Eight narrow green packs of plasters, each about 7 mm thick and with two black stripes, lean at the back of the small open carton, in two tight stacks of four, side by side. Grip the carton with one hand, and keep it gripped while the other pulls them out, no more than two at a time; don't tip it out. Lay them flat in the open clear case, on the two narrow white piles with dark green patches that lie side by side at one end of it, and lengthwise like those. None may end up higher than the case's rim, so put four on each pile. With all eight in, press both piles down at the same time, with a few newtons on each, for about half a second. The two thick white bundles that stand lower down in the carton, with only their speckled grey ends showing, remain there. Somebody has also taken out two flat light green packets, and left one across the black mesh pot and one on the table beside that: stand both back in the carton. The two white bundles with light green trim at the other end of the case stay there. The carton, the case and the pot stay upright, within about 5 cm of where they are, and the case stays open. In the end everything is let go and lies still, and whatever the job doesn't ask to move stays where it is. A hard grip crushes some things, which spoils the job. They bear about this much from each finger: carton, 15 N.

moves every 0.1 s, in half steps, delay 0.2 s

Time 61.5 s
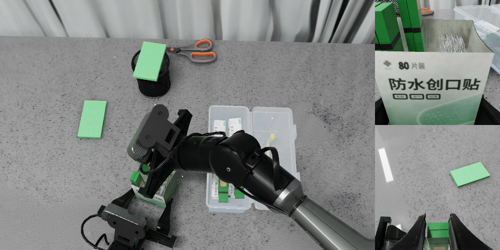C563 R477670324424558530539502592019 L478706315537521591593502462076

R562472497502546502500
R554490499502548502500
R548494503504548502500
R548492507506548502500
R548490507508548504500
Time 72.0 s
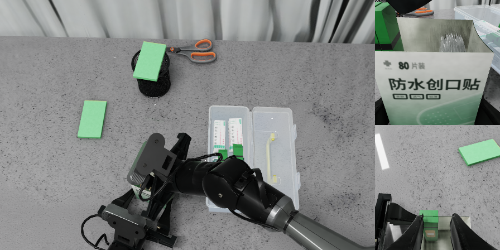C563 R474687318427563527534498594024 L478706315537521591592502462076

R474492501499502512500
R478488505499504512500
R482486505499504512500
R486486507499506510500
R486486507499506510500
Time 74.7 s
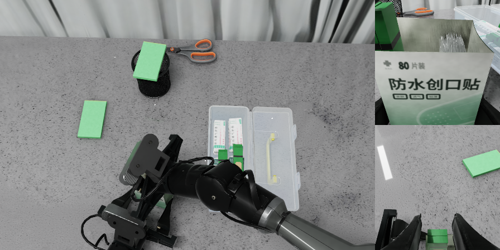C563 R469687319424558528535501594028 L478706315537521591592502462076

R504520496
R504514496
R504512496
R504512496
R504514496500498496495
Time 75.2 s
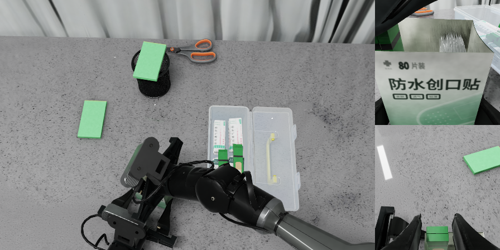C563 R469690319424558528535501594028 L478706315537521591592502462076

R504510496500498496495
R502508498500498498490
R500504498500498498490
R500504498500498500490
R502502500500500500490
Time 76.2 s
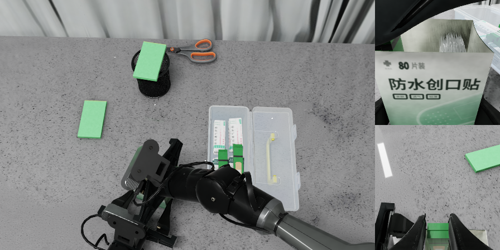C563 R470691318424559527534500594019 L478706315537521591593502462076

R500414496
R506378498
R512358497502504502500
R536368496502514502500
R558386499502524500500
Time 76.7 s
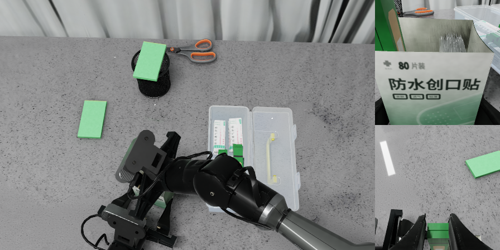C563 R469678318425561525533502594019 L478706315537521591593502462076

R566428502500534500500
R564458505500542500500
R558480505502546500500
R554496507502548498500
R555502511502550498500
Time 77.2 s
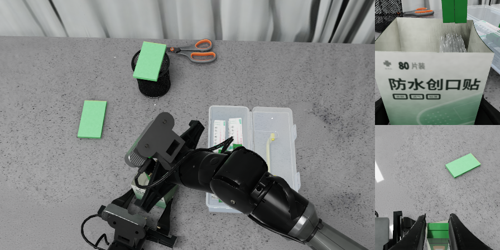C563 R481665316433563540554503584019 L478706315537521591593502462076

R555502513502550498500
R557500513504550498500
R557498515506550496500
R557498515506550496500
R555498517508546494500
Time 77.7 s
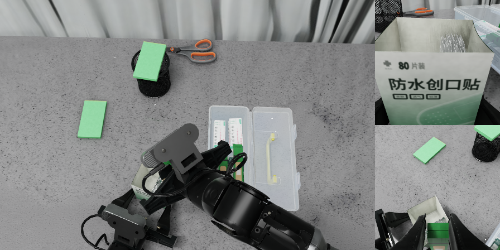C563 R491668315451566558579505561019 L478706315537521591593502462076

R547496517508536494500
R543494520510530493500
R539492520512526491500
R537492520512524491500
R537492520512524491500
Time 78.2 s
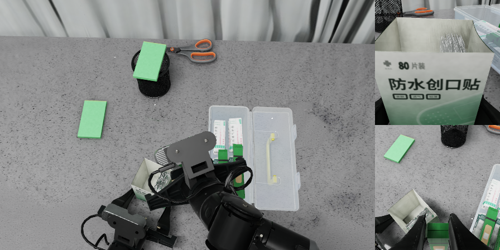C563 R498669313466568566591506541019 L478706315537521591592502462076

R533492520511520489500
R533492520511520489500
R535494522511520487500
R531492522511518489500
R525490523513514489500
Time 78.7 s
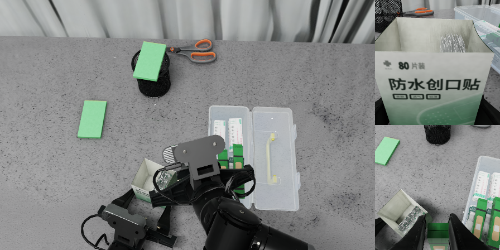C563 R501670313474568568595506531019 L478706315537521591592502462076

R519490523513510489500
R517490523513508487500
R517490523513506487500
R517490523513506487500
R513488521511504489500
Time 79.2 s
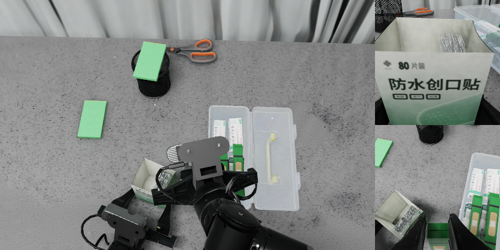C563 R503670313477568569596505527019 L478706315537521591592502462076

R511488515510504493500
R507490512508502496500
R504494506
R502496502
hold
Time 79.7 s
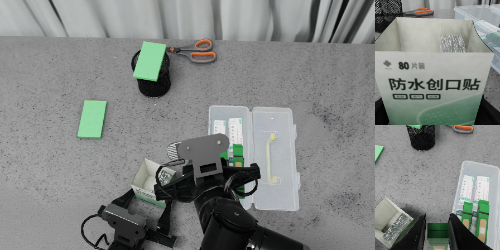C563 R504668315481566573597500525019 L478706315537521591592502462076

hold
hold
R512508507496504500508 L500500500500500500520
R525514517494510500500 L500500500500500500520
R543532526488518501500 L498496498500500500510
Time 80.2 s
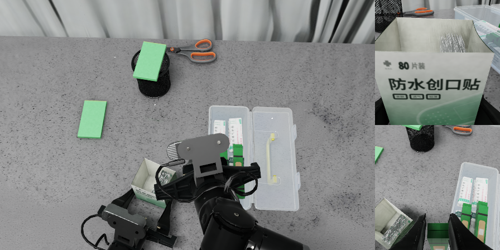C563 R504668315481565573597499525019 L478707315537521591592502462080

R558550533484528501500 L498492496
R547548523486524501500 L498492496
R537558522486524501500 L491480482498498498500
R531570522484528499500 L484468469494498498500
R524570537478524499500 L476466465488502493500
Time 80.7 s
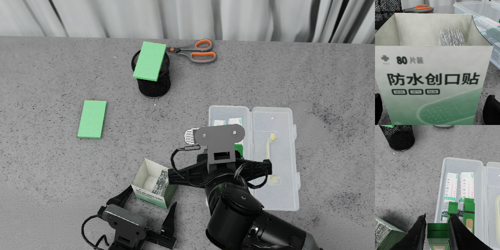C563 R512673320490569572599501513019 L478707314537523590592504462095

R519562547474518499500 L474468467483504485500
R513552555472508502500 L479468477485510473500
R507542560474502501500 L479470485486512465500
R507546558474500501500 L484460495490512460500
R505554556474498501500 L492448500494514458500
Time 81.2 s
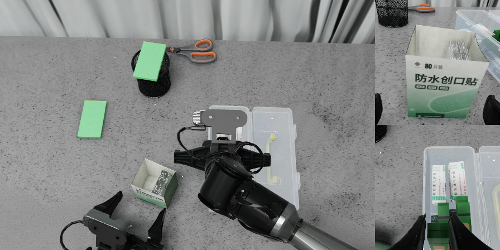C563 R515684328499578562600502499020 L471700309539526588592490462095

R504558544474498501500 L505432512496514468495
R504560534474498503500 L515426517497514478495
R503544516480498503500 L521442513497512488495
R500536506482498503500 L525444523494510498495
R498528502486500505500 L526442537490508503495
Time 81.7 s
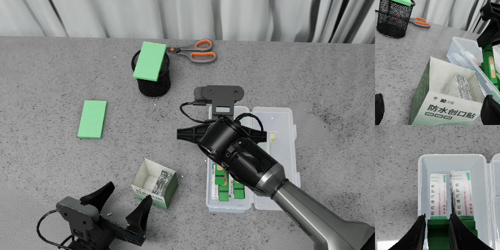C563 R516695340500587550600501499020 L468689312548520585585465460090

R500524500486500505500 L524438545490506505495
R502526500486500505500 L527446555487508511495
R500526498486500505500 L527454563483508515495
R500522496488500507500 L527458561483508515495
R500514492490500507500 L526464565481506515495
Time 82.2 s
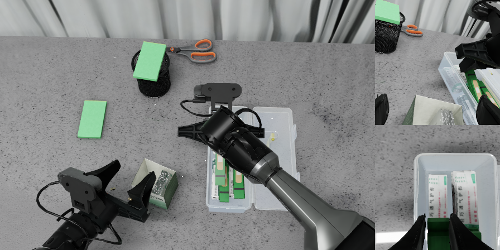C563 R516700343500589545600500499020 L472678322550528582585468459080

R499506490492500506500 L524466569479504515500
R497502488492500506500 L518470565481502513500
R497498482494500506500 L516472569483500511500
R499494474494500506500 L516470573483500511500
R498492470494500506500 L514470567486498509500
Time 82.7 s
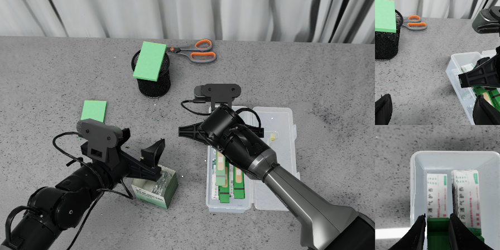C563 R516702343501590543600500499020 L477675337547547575588476459076

R498494458494502508500 L512472569486496509500
R495496448494502508500 L510472574489496511500
R493496448496502508500 L508472566490496509500
R492494456498500508500 L504472566490492509500
R494494466498500508500 L500470570490490509500
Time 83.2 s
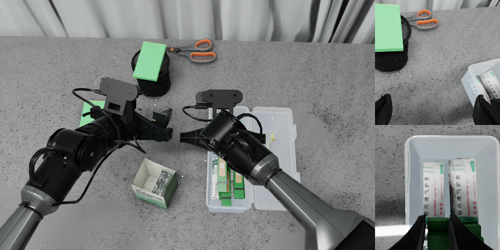C563 R517702338501591541600499498020 L479676354540561569591484461076

R496492472498500508500 L497466562494490506500
R499492478498500506500 L491468561494488506500
R497492484498500506500 L487468565496486508500
R497492486498502506500 L487464553498486506500
R497492486498502506500 L477464551498482508500
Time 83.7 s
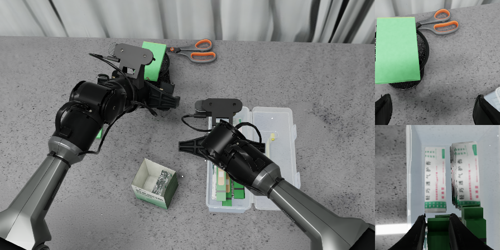C563 R516703335501591541600500499020 L480679369530570565594492467076

R497492486498502506500 L469462556499478510500
R497494488498500506500 L474454535500482506500
R498496492498500504514 L475452517502486504500
R498498494 L476444505504488502500
R498488496502500502496 L482438499508490498500
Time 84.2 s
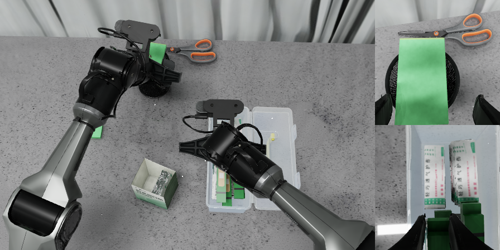C563 R516702334499591541600502498025 L476685383514577562597502477076

R498478496504500502495 L485436491508492496500
R500452492514500499495 L489436485510494493500
R501430490524500497500 L491434482510496491500
R504442496520500497500 L491434482510496491500
R510456493516492495511 L493434482510496491500
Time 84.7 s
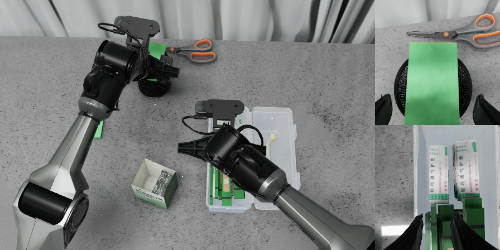C563 R515697332497589545600503499024 L474685385510578562598504479076

R514470491512484493511 L495442482508496494500
R515488487503470490506 L495454488506498494500
R513504485497460488500 L498474494
R509514481493454490500 L500490498
R511520481492452492500
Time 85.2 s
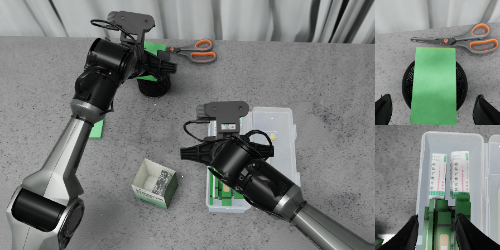C563 R517689329494586551600501509034 L473677383511575565598502481076

R509518483492454494500
R505514486494458498500
R501512490496466500500
R500510492498470500500
R500510494500470502500
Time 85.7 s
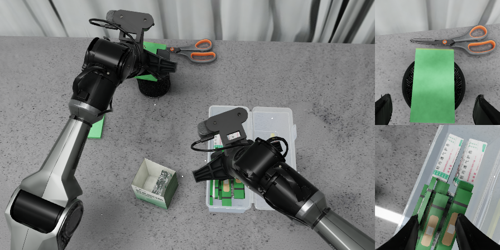C563 R520691324482589541591499541034 L473676383512575565598501481076

R500510492500470502500
R496508498500480504500
R494508498500482504500
R494508500500484504500
R494508502500488504500
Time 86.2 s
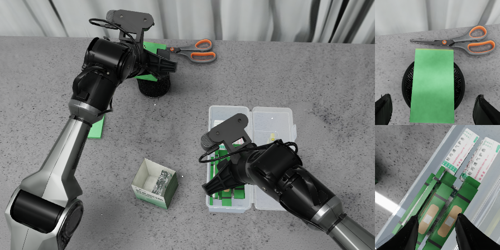C563 R521692322475589537582499557034 L474676383512575565598501481076

R492506504500494504500
R492506506
R492506508
R490506509
R490506509
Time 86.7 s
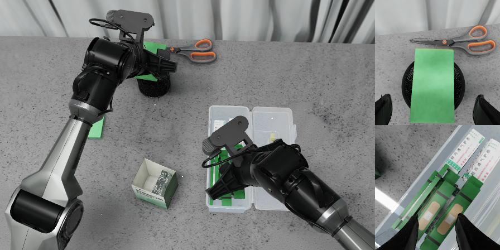C563 R521692321473589536579499561034 L474677383512575565598501481076

R492506506
R494508506
R496506504
R498504502
hold
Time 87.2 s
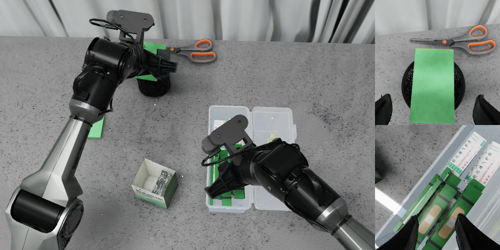C563 R520693322471589536579501561034 L474677383512575565598501481076

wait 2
R498500504498506502500
R497502510496512502500
R493504518494526506495
R491504525492538508495
R492504529490544509490
R492504530490546507490
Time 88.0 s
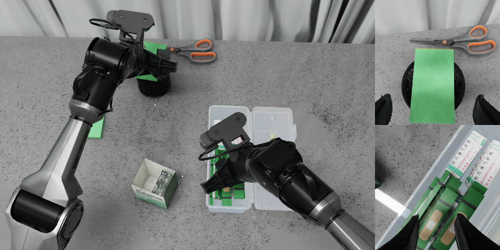C563 R519695324473589536585505552030 L474677383512575565598501481076

R492504529490546507490
R493504526490546507491
R493504526490546507494
R493504524490544505500
R497500514492530502500
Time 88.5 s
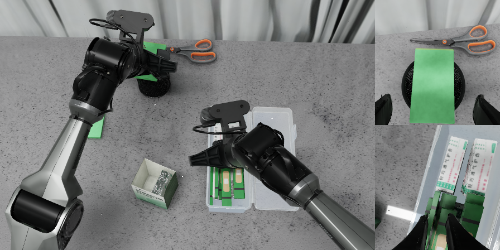C563 R516697331480590538597513520014 L474677383512575565598501481076

R500502506492520500500
R502504504492512500500
R502504502492510500500
R502504502492510500500
R504502502492510500500
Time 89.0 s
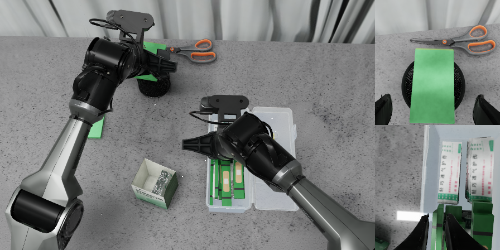C563 R514701334483592535599516505014 L474677383512575565598501481076

R506502500492508500500
R508502498492506500500
R508498496494506498500
R508492494
R510486493
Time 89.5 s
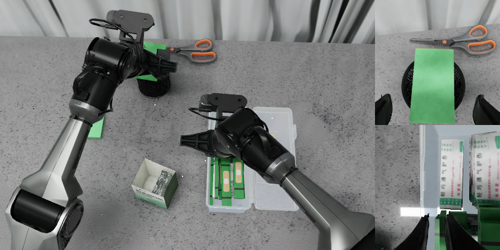C563 R513704335483594531598517500014 L474677383512575565598501481076

R510484491
R510484491
R508486494
R506486496
R504488498
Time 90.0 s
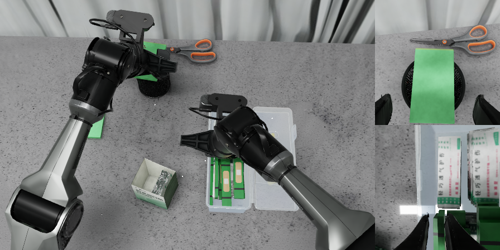C563 R514704334485594529599516498014 L474677383512575565598501481076

R502494500
hold
hold
hold
hold
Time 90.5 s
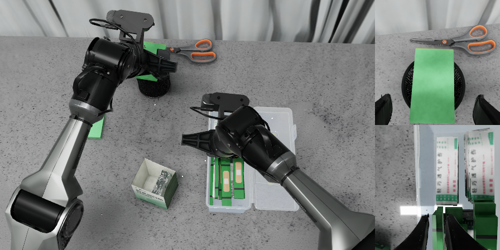C563 R514702334485594530599516498014 L474677383512575565598501481076

R500504500
R500508500
R498518500
R500526500
R500526500
R500524500
R498516500
R498512500
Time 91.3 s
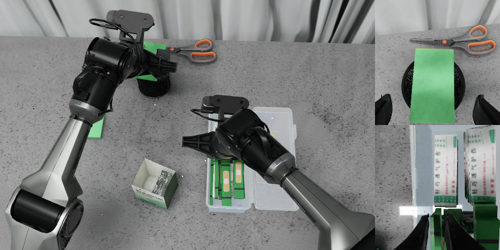C563 R514705334485594530599516498014 L474677383512575565598501481076

R498510500
R500510500
R500510500500498500495
R500508500500498500495
R498504500500498500495
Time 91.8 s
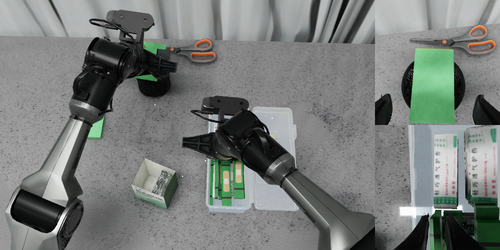C563 R514706334485594530599516498012 L474677383512575565598501481076

R500502500500500500495
R500502500500500500495
R500502500500500500495
R500500500500500500495
R500500500500500500505
R500492500
R500486500
R504460498506500500500
R508434494512502499500
R525408487520504501500
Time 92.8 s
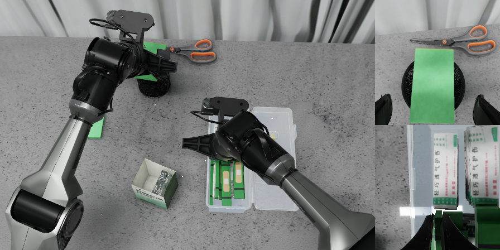C563 R514706334485594531599516498006 L474677383512575565598501481076

R541392480526506503500
R559410477520506503500
R571438474512506503500
R577458476506504504500
R585476485502504504500
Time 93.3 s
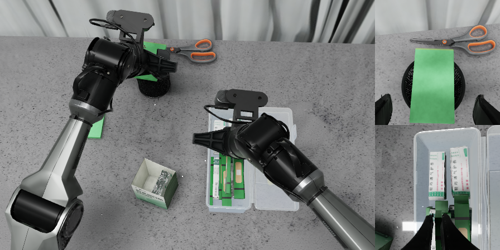C563 R522687330483588544598519499006 L474677383512575565598501481076

R586488493500504506500
R586498497498504506500
R556502503498502506500
R554502507498502508500
R563504509499504510500
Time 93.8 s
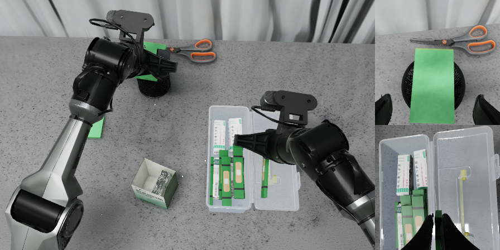C563 R541683327483587545598522496006 L474677383512575565598501481076

R577506510499504510500
R555506509500502508500
R553508509499502510500
R559510511499502512500
R573512512499502514500
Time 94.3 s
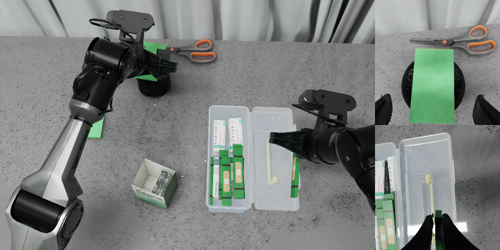C563 R555684327481587545597525493006 L474677383512575565598501481076

R549512509499500512500
R547522509497500514500
R551532511497498518500
R563540513497498520500
R541534514497498518500
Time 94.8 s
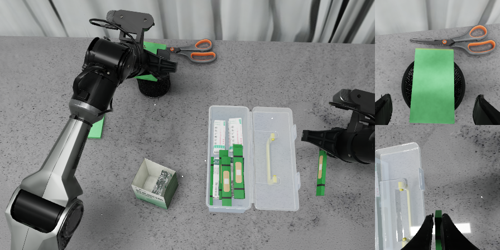C563 R569686328477585546595530492006 L474677383512575565598501481076

R535544514495498522500
R537556516493498524500
R541562516491498527500
R525566515489498527500
R509562512487500527500
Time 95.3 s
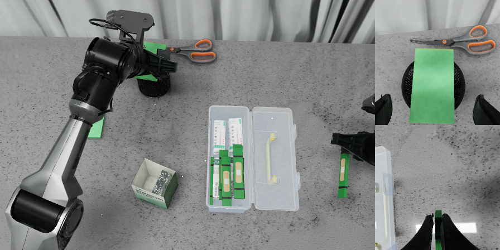C563 R582694329470584545592537492006 L474677383512575565598501481076

R496556508487500527500
R492548508489500525500
R490540509491500523500
R486528507493502520500
R486524507493502520500
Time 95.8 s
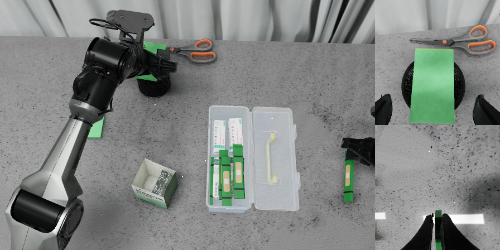C563 R586704330463584539590543491006 L474677383512575565598501481076

R484522505493502520500
R484522505493502520500
R484522505493502520500
R484522505493502520500
R482520503493502518500
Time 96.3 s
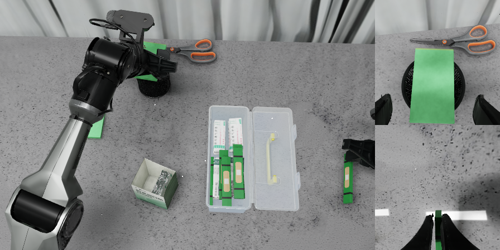C563 R586707330461584537589545490006 L474677383512575565598501481076

R480514503495502518500
R480508503495502518500
R480506503497502516500
R480504501497502516500
R480504503497502516500
